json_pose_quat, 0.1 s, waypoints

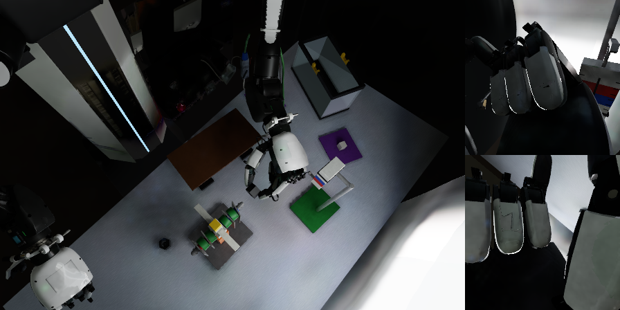R 326 -344 129, 0 10 -99, -100 4 1, 46, tips 39 103 69, 40 33 75, 23 74 8, 39 72 -5, 53 72 -17. L 442 108 173, 7 -98 -18, 99 5 10, 26, tips 30 -99 71, 31 -46 74, 19 -74 9, 32 -73 -5, 47 -73 -20. Camera 541 -50 857, -27 23 -93, 65 76 0
{"right": {"position": [0.326, -0.344, 0.129], "rotation": [0.034, -0.691, 0.721, 0.037], "gripper": 0.046, "thumb": [0.039, 0.103, 0.069], "index": [0.040, 0.033, 0.075], "middle": [0.023, 0.074, 0.008], "ring": [0.039, 0.072, -0.005], "little": [0.053, 0.072, -0.017]}, "left": {"position": [0.442, 0.108, 0.173], "rotation": [0.491, 0.551, 0.535, -0.411], "gripper": 0.026, "thumb": [0.030, -0.099, 0.071], "index": [0.031, -0.046, 0.074], "middle": [0.019, -0.074, 0.009], "ring": [0.032, -0.073, -0.005], "little": [0.047, -0.073, -0.020]}}

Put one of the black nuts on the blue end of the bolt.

{"right": {"position": [0.326, -0.343, 0.128], "rotation": [0.034, -0.691, 0.721, 0.036], "gripper": 0.050, "thumb": [0.039, 0.101, 0.069]}, "left": {"position": [0.446, 0.092, 0.175], "rotation": [0.498, 0.522, 0.538, -0.436], "gripper": 0.001}}
